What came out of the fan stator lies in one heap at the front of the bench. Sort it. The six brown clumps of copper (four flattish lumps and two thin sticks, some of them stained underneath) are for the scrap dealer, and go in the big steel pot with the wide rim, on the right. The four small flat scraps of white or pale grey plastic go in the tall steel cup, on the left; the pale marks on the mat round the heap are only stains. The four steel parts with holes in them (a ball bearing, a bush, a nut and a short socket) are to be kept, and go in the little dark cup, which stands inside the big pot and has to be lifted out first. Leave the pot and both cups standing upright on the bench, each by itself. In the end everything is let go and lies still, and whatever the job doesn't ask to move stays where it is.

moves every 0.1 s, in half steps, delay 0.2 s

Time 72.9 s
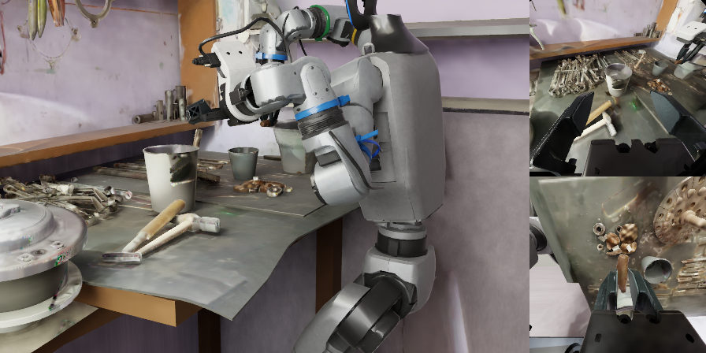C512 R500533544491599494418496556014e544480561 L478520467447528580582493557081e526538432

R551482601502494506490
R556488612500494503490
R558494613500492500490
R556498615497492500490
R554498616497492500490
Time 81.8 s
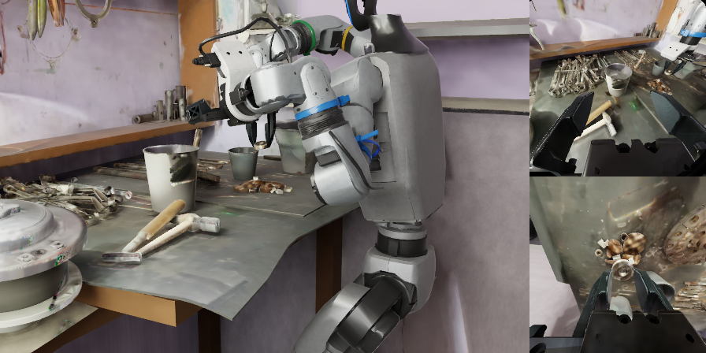C512 R496544538501600499409502541029e532485554 L478520467447528580582493557081e526538432

hold
hold
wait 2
R491498529
R481498557
R468496593
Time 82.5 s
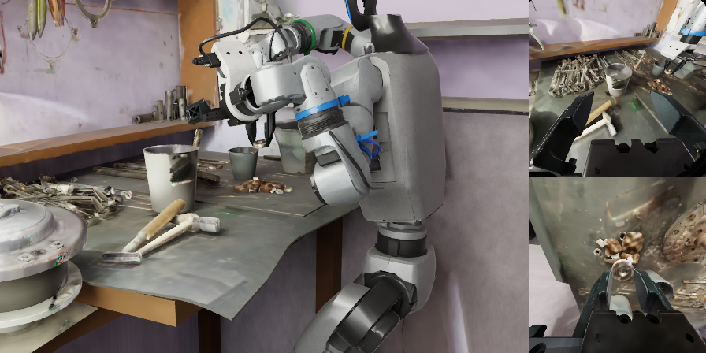C512 R496544540501600499409502542029e532485554 L478520467447528580582493557081e526538432

R463498614
R462500620
R464502613
R476524578
R487542548
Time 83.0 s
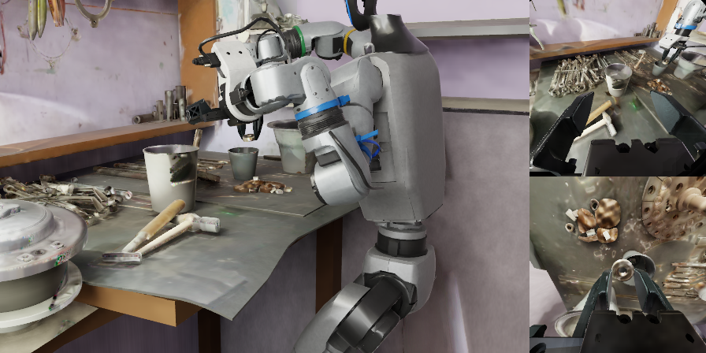C512 R488543562501600498410501543029e533490557 L478520467447528580582493557081e526538432

R495554521
R496558508
R498536501
R500516500
R500504500501498502514
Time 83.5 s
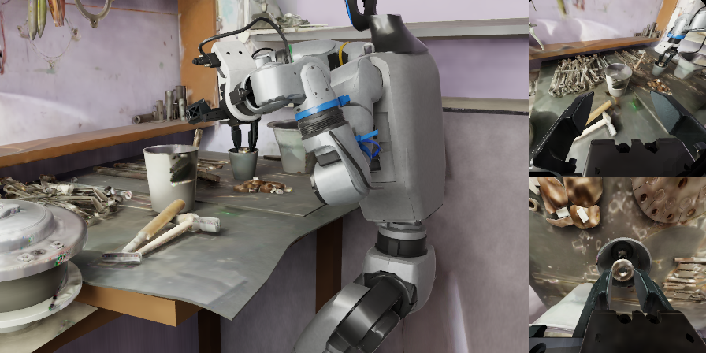C512 R486554568501600499409501542029e530498557 L478520467447528580582493557081e526538432

R500504500500498500506
R502504499
hold
hold
hold
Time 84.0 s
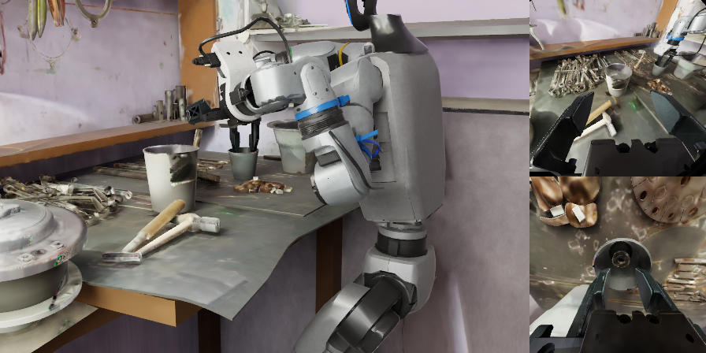C512 R486554568500600500409500541035e530497557 L478520467447528580582493557081e526538432

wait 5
R500470497
R500440497500496500500
R507436485500468500500
R516448477500444500500
R522472465500424500500
R523486460500416500500
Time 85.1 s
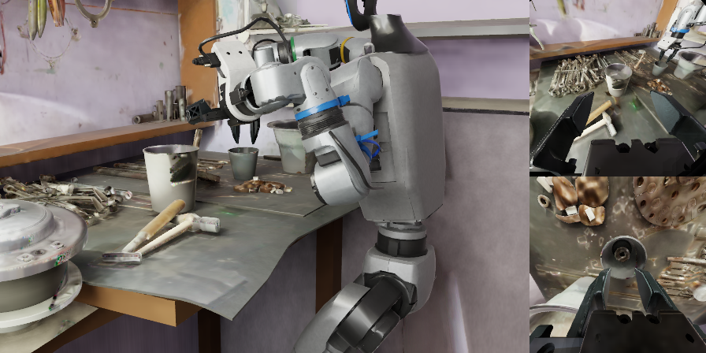C512 R488545566500600499404501528035e532493558 L478520467447528580582493557081e526538432

R521496456500412503500
R519496457500412503500
R519498455500412503500
R519498455498412504500
R522502455498412504500
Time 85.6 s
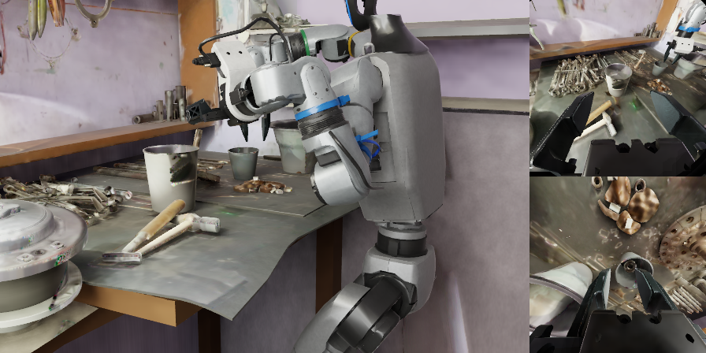C512 R493545558502600500406502465035e537489562 L478520467447528580582493557081e526538432

R524506454498412504500
R526512450498414501500
R529516450498414501500
R529522448498414501495
R531526447498412501495
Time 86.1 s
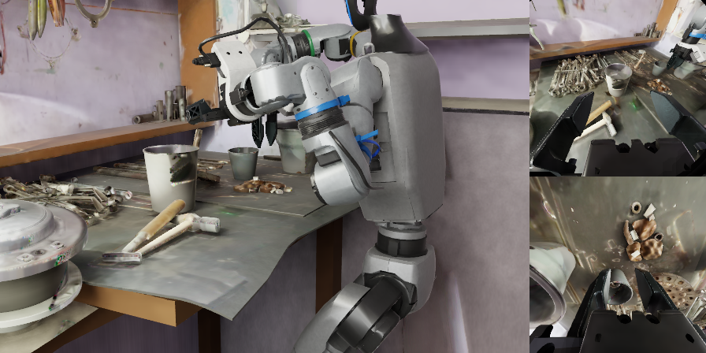C512 R499547549501600501446501416035e538490563 L478520467447528580582493557081e526538432

R531528444498412501495e490530502
R533528445498414501500e490536502
R528528446497414502500
R523526450498412504500
R516536464498418504500
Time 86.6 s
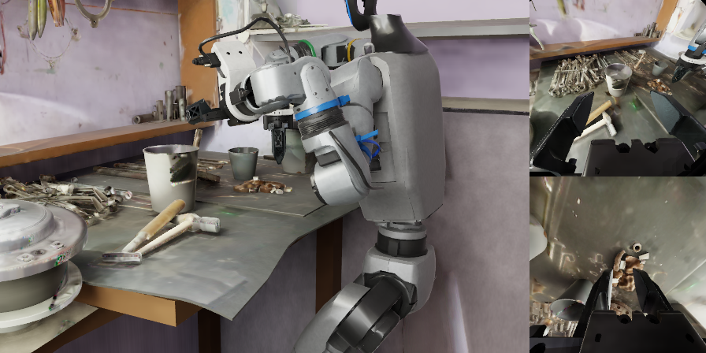C512 R507554538502600501507500400028e536496563 L478520467447528580582493557081e526538432

R508544477498426504500
R500528490499454506500
R493506497499480506500
R493494497499496506500
R497496495
